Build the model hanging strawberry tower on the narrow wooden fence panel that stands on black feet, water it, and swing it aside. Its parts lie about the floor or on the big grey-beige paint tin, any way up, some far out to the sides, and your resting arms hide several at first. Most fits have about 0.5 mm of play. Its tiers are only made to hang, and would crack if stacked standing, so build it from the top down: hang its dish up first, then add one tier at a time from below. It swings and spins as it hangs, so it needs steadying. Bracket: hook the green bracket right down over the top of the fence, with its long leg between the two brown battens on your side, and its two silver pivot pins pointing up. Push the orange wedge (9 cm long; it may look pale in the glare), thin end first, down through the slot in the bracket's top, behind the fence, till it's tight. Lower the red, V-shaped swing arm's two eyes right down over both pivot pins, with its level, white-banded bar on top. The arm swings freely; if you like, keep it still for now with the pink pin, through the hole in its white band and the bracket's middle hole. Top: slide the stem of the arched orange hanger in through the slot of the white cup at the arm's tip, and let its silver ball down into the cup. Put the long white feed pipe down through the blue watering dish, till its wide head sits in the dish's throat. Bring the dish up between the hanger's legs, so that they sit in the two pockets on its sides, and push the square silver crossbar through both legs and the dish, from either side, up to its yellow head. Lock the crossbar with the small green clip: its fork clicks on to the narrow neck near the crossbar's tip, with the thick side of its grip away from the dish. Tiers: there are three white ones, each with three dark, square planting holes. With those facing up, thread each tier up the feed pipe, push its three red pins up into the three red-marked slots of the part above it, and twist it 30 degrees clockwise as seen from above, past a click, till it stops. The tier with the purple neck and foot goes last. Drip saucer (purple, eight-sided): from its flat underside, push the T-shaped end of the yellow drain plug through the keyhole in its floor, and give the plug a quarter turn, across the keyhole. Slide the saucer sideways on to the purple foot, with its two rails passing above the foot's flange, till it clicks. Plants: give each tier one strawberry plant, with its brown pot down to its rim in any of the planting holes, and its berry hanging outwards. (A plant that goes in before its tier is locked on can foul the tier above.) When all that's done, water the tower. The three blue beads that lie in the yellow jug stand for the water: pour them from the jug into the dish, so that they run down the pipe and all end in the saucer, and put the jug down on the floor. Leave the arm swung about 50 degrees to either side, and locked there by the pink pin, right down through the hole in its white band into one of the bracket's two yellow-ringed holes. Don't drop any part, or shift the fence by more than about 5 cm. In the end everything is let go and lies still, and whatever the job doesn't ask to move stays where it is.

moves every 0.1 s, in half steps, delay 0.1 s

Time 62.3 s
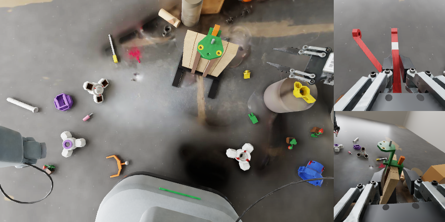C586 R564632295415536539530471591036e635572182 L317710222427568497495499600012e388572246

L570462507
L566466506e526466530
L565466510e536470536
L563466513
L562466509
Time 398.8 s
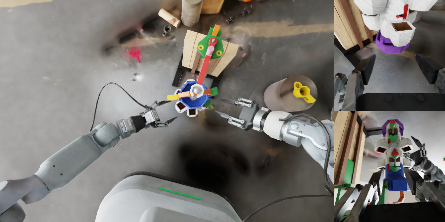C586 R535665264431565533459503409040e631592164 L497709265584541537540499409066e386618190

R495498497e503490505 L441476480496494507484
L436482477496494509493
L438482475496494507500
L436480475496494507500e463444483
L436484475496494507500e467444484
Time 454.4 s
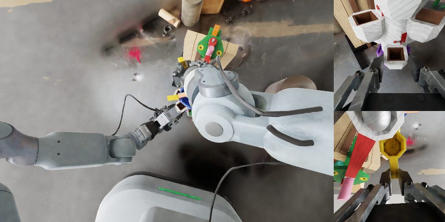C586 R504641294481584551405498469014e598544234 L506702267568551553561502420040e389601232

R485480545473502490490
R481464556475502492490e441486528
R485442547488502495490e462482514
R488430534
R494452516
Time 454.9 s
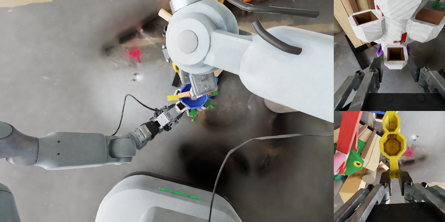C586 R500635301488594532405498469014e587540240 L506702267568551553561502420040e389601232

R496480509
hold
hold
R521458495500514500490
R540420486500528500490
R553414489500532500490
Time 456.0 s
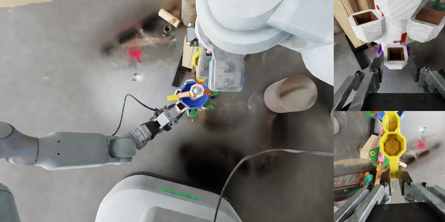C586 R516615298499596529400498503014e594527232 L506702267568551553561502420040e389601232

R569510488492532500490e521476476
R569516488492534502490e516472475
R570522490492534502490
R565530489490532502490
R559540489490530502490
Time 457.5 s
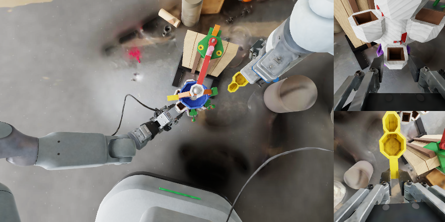C586 R556645289503600505431499573014e608533224 L506702267568551553561502420040e389601232

R531566494495520503490
R529568491495518505490
R529568493495520505490
R529570491495520505490
R525568494497518505490e515552496
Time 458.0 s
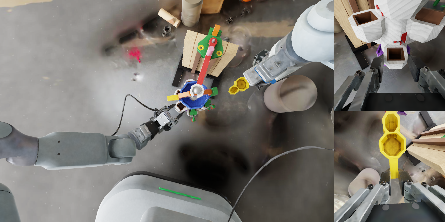C586 R563661287499600500445499583014e611542224 L506702267568551553561502420040e389601232

R525570494497518505490e515554494
R519570495497518505490
R519568495497518505490
R519568495497516505490
R521570495497516505490
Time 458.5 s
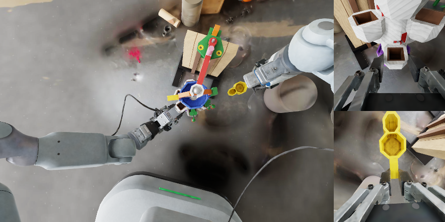C586 R567676286495600498456499590014e613553224 L506702267568551553561502420040e389601232

R521572493497516505490
R519572493499516504490
R517572494499514502490
R517572494497514503490e499558494
R513572495497514505490e498560492
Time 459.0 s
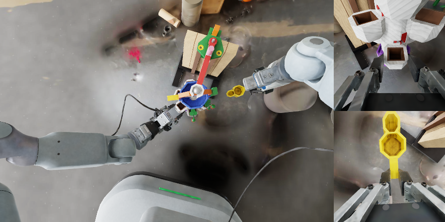C586 R572695284491600497469500595014e613565223 L506702267568551553561502420040e389601232

R512572497499516504490
R514570498499516504490
R510570498499514504490
R512570497499514504490
R510566498499512504490
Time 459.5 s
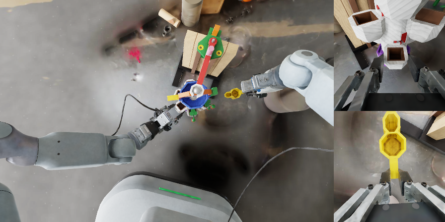C586 R574713283486599497481500598014e611578223 L506702267568551553561502420040e389601232

R510556499500510502490
R508544500500510502490
R502524501
R502520501
R501522504500504502490
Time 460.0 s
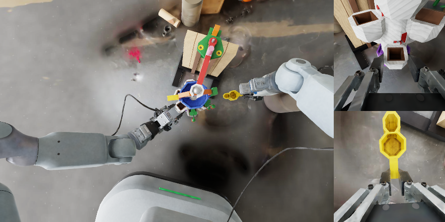C586 R576724282484599498488500599014e607586223 L506702267568551553561502420040e389601232

R500524500
R504520499500506500490
R500516502e496520493
R500516502500504502490
R500516500
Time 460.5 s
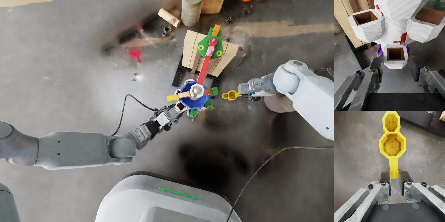C586 R576729283483599499491500600014e605590222 L506702267568551553561502420040e389601232

R502514500500504502490
R500508500
hold
hold
hold
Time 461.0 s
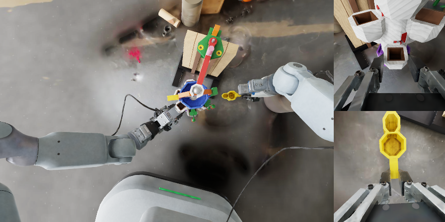C586 R576731282482598499493500600014e605592221 L506702267568551553561502420040e389601232

R500510502
R500520502
R502522500
R502518500500498498490
R502514501
R502514500
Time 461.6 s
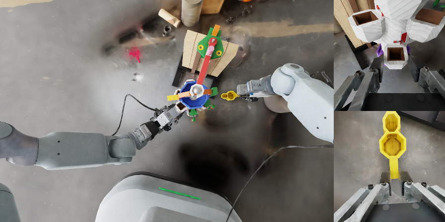C586 R576734283482598499493500600014e602595222 L506702267568551553561502420040e389601232

R505518497
R504518499
R502512500
R504504499
R504500499
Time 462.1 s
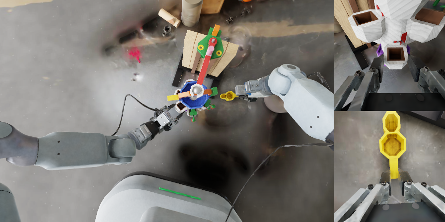C586 R575738283482598499493500600014e599598223 L506702267568551553561502420040e389601232

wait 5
R500500500
hold
R498500500500500500522 L500500500500500500522
R498500500500500500522 L500500500500500500522
R498500500500500500518 L500500500500500500520
R500500500500500500505 L500500500500500500507
hold
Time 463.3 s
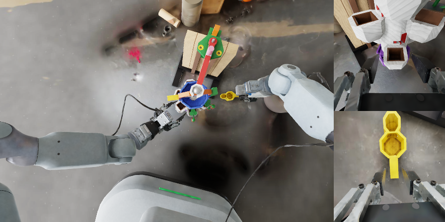C586 R576738283482598499493500600034e599598223 L506702267568551553561502420059e389601232

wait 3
R504474501 L482486486
R511446501 L462472471
R514430505 L452468459
R507430502 L456468456
R494428501500502516507 L472468464514506498477
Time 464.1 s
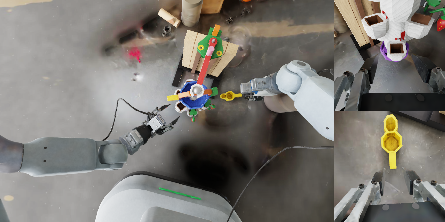C586 R578729283483598499493500600034e605591221 L499697263568550554561503421060e384595229

R486424503500504531507 L487472472529510499477
R498454507501504520505 L495492479518506499483
R492452510502506522500 L489486480519506501495
R478436510500506533500 L488464478531512500500
R487422514501508537500 L482460471535514501500
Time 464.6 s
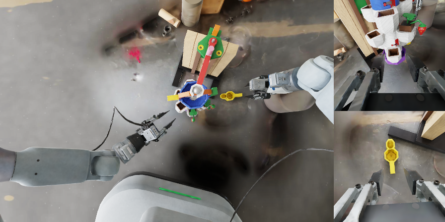C586 R574713283462592499496499600040e614585216 L496688257573537558555520419038e380593225

R486418518501510537500e521506470 L481460474535512501500e482494471
R482410519499510535500e519506470 L480456480533512502500e480490472
R476406519499510537500 L480454487534512504500
R485442514502506522500 L486474495521506503500
R503486505 L493498498
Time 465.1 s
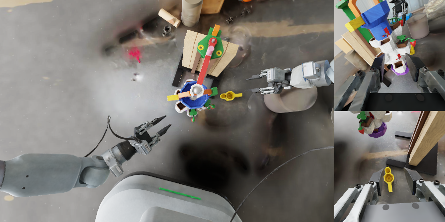C586 R569691287435576502503499600040e619585210 L492675252580519557545545423038e377591221

L498504499
hold
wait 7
R489470505500502508500 L498486499510504499500
R479442507500502515500 L495470497521510501500
R478428512501504518500 L490466501523510502500
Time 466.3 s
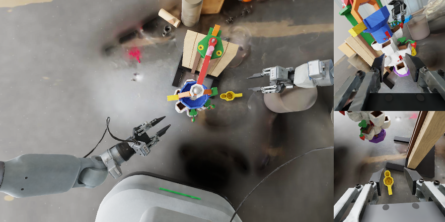C586 R568689287432573503504500600040e619585209 L492674251581516557544548424038e376591220

R477426514502504514500 L489464507523510502500
R478430512501502510500 L494464508525510500500
R474426513502500508500 L494464510525510500500
R472426513 L494466510523510502500
R472426511 L494464516526510504500
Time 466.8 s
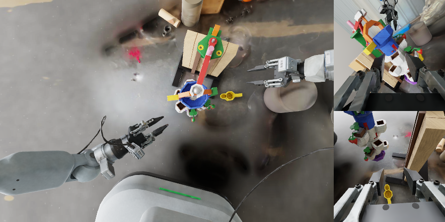C586 R562670290424565505507501600040e623580207 L490664251586505550535566433038e374586220

R468426512 L496462516525510502500
R468426512 L497464519525510502500
R468426512 L497466521524510504500
R468428512 L498466525524510504500
R468430510 L498464525526512504500
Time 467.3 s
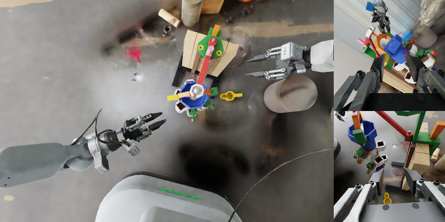C586 R554653293424565505507501600040e625573206 L490655255591497541527580446038e372582219

R465430509 L501466529526512504500
R465430509 L502468531524512504500
R463432509 L504468532524512504500
R461432510 L503468536524512504500
R457434511 L505470536524512504500
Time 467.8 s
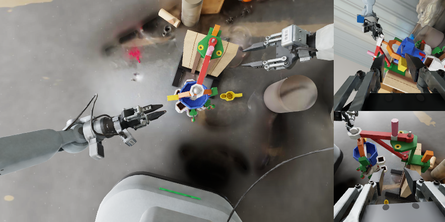C586 R546637295424565505507501600040e626567207 L491647261595493529519591462038e372578220

R453434510 L508472539522512507500
R451438510 L510472541522514507500e500498502
R451440510 L511470543524514506500e503500505
R470462506 L505484528515506502500
R490484501 L513486528516508504500
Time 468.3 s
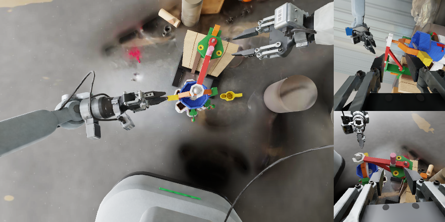C586 R536623298424565505507501600040e624563210 L493641269598493517511597478038e372577222

L520484530518512508500
L519476543520510507500
L511486526511506503500
L514492515509506502500
L517496510509506504500
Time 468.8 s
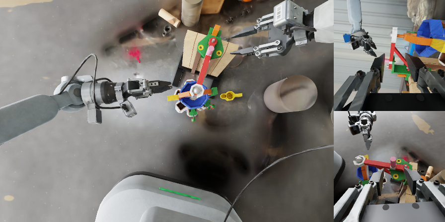C586 R535621298424565505506500600040e624562211 L497638276600496509505599491038e374578225

L518494514509504504500
L515494511507504502500
L515496509507504502500
L513496509507504502500
L513496509507504502500
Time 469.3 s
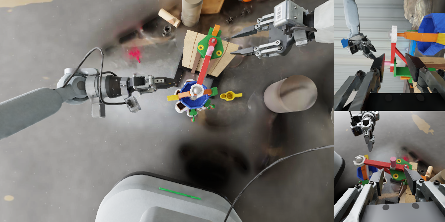C586 R535621298424565505506500600040e624562211 L500637278600498505502600498038e376579228

L512496507505504503500
L507496504
L502498501
hold
hold
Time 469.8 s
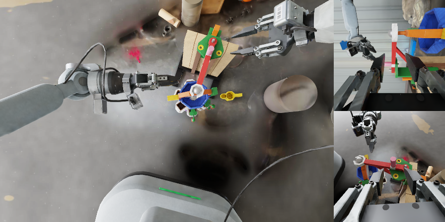C586 R535621298424565505506500600040e624562211 L502637279600499503501600500038e377579230

R482516503 L522500498
R466530505 L545500499
R454542499 L559496495
R456544499 L559494495
R473526499 L536494495
R481518497 L526494497
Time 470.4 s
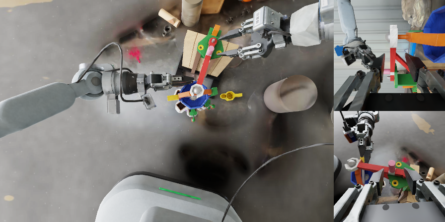C586 R527628299424565505507500600040e621565214 L513638279600500503500600500038e380582233

R482518501 L525498502
R475524498 L531496500
R475522498 L529496501
R483516498 L518494499
R489510499 L510494499
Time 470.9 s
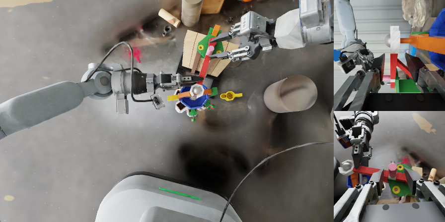C586 R522632299424565505507500600040e620567216 L519638279600500503500600500038e383585235

R495508497 L506496500
R495506497500498500460 L504496499
R498504499500498500460 L502496500
R498502499500500500471
R500502500500500500486
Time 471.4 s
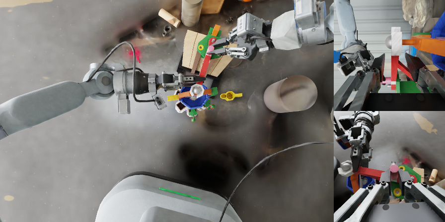C586 R521632299424565505506500600014e619567216 L520637279600500503500600500038e383585236

R498502500500500500486
R498502500500500500486
R500496500
R500490500
R500492500
R500488500
R498486500
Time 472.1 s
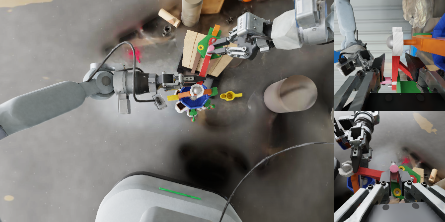C586 R521632299424565505506500600014e619567216 L520637279600500503500600500038e383585236

R498486500
R500488500
R500484500
R498488500 L500500500500500500462
R499492502 L500500500500500500462
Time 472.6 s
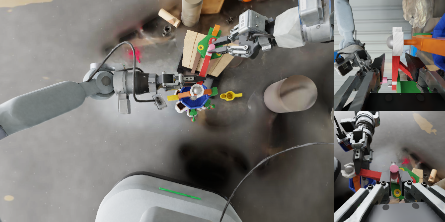C586 R522629299424565505506500600014e619566216 L520637279600499503501600500038e383585236

L500500500500500500473
L500500500500500500489
L500500500500500500489
L500500500500500500489
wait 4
R502500500 L506500499500494500490
L512500497500488500490
R504500499 L517500496500484500490
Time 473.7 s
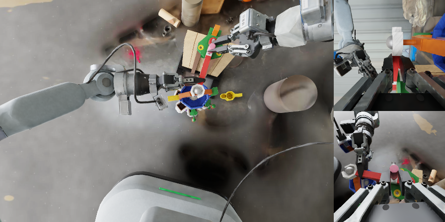C586 R522629299424565505506500600015e620566216 L521637279600500505500600501011e383585235

R506500499 L520500497500480500490
R508500498 L524500496500478500490
R508500498 L526500495500476500490
R508500500 L529500499500474500490
R508500500 L531500498500472500490
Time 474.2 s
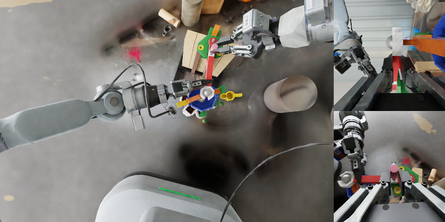C586 R523629299424565505506500600015e620565215 L526637279597500525500600501012e383588233

R510500499 L531500500498470500490
R510500499 L532500502498470499490
R509500502 L532500504500470498490
R509500502 L533500506500470500490
R509500502 L531500507498470500490
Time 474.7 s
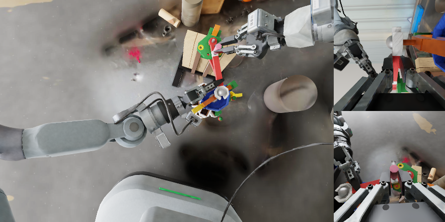C586 R526629299424565505506500600015e621565215 L534637280588499548500600501012e387596233

R509500502 L529500509498470499490e543572483
R507500502 L525500510500474498490e543574475
R507500502 L521500509500478498490
R504500501 L516502504500484500490
R502500501 L514502505500488500490
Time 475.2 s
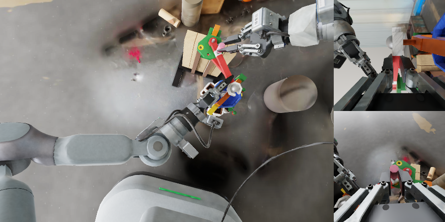C586 R528629299424565505506500600015e621565214 L540637283572500569499600501012e399613229

R502500501 L512500505500488498490
R502500501 L512500507498486499490e531570418
R502500501 L512502507498486499490e536566416
R502500501 L510502508500486498490
L507502502500492498490
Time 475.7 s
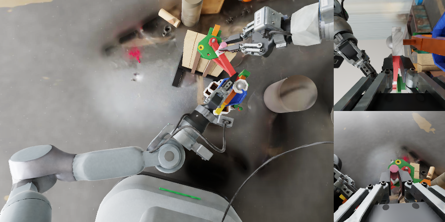C586 R529629300424565505506500600015e621565214 L543637284564500577499600501012e405627215

Le509512479
Le503506487
hold
hold
hold
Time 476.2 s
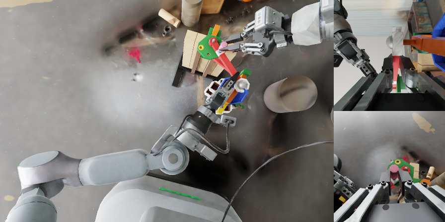C586 R529628300424565505506500600015e621565214 L544637285562499579500600501012e408630210

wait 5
R500504500
R500510500
R498514500
R498516500
R498518500
R500518500
R500518500
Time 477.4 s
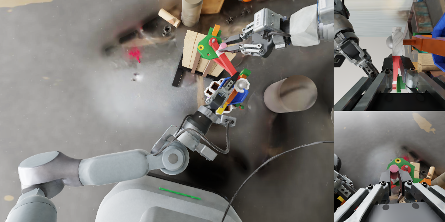C586 R529630300424565505506499600015e621566214 L544637285562499579500600501012e408630210

R498518500
R498514500
R498508500
R498506500
R500506500
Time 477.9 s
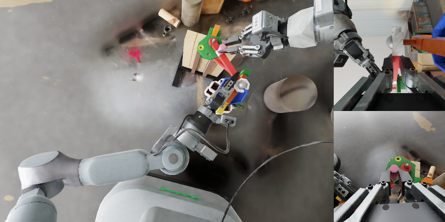C586 R529632300424565505506499600015e621567215 L544637285562499579500600501011e408631210

R500506500
R498506500
R498506500
R498506500
R500506500
R500506500
R498506500
R498506500
R500506500
R498502500 L500500500500500500522
R498500500 L500500500500500500522
R500500500500500500522 L499500502500500500518e503508479
R500502500500500500522 L492496510500498502506e503508479
R500502500500500500518 L492498508
R502502500500500500506 L493494506
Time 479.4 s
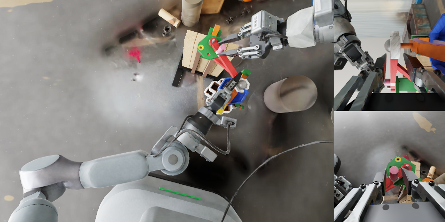C586 R529632300424565505506499600032e621566215 L545638284563500578499600500032e408631207

L495496505
L496498507
L496496507
R518488497 L481496488
R534474497 L463498470
R544464501 L447498470500508500500e441476447
R542462502 L437496481500516500500e423458450
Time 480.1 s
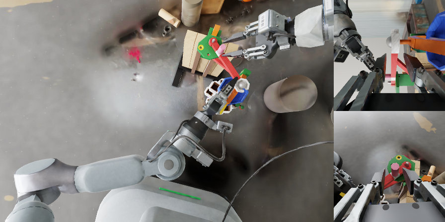C586 R532629299424565504505500600035e622565213 L541637279564500576499600500032e404629204

R539468500 L429492497502514500500
R533472502 L444492498502514500500
R528476503 L456492497502512500500
R517484502 L472494503e474478486
R515488502 L478494502502504500500e481484484
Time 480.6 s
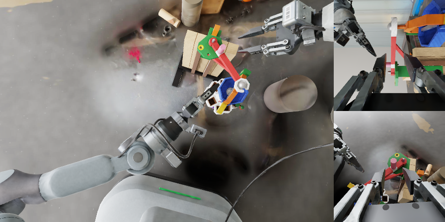C586 R540623299424565504505499600035e624562210 L529637276574500567500600500032e388618199

R515488500 L476494502500504500500
R517488502 L472496505500504502500
R515488500 L480494503502504500500
R513490501 L482494503502504500500
R513490501e501482498 L480498503502504501500
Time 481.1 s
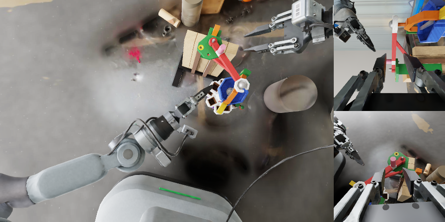C586 R543620299424565504505499600035e625561210 L525636274578500563500600500032e383613197

R513490501e501480498 L480498503
R515494500 L483498504500502500500
R508498500 L491496504
R504500501 L494494508
L496496507
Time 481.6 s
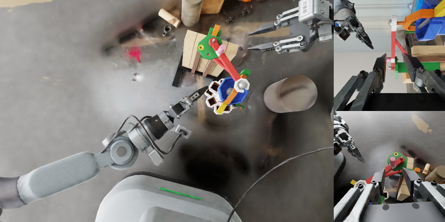C586 R544619299424565505505499600035e625559209 L522637274580500561500600500032e380610198

L496496507
L496496507
L496496507
L496496507
L497496505
L499498502
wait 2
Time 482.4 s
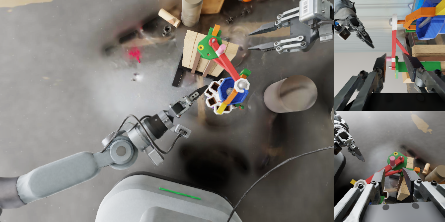C586 R545619299424565505506499600035e625559209 L521636274579500561500600500032e380610198

hold
hold
hold
hold
hold
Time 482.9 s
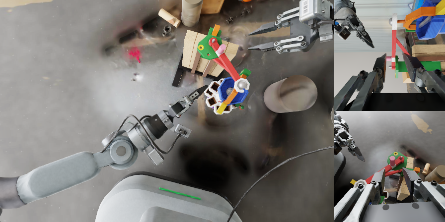C586 R545619299424565505506499600035e625559209 L521636274579500561500600500032e380610198

hold
hold
hold
hold
hold
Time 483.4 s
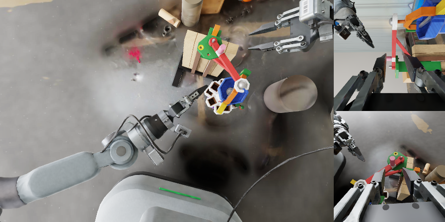C586 R545619299424565505506499600035e625559209 L521636275579500561500600500032e380610198

done
